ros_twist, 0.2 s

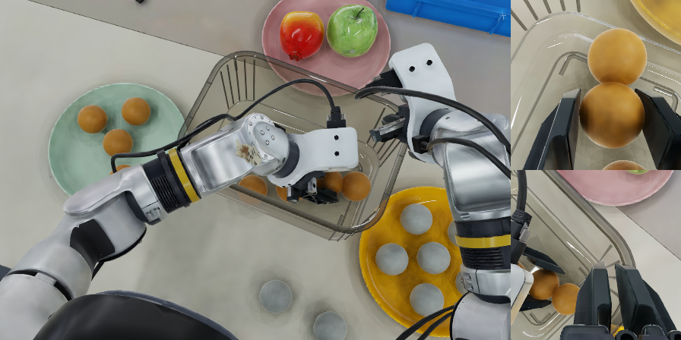R 397 -101 118, 43 40 -81, 67 -74 -1, 7. L 337 -65 22, 21 -64 -74, -95 -32 1, 38. Camera 68 -43 695, 35 12 -93, 33 -94 0

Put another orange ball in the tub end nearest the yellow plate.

right_twist: {linear: {x: 0.000, y: 0.000, z: 0.000}, angular: {x: 0.00, y: 0.00, z: 0.00}}
right_gripper: {position: 0.000}
left_twist: {linear: {x: -0.003, y: -0.005, z: 0.001}, angular: {x: 0.00, y: 0.00, z: 0.00}}
left_gripper: {position: 0.052}
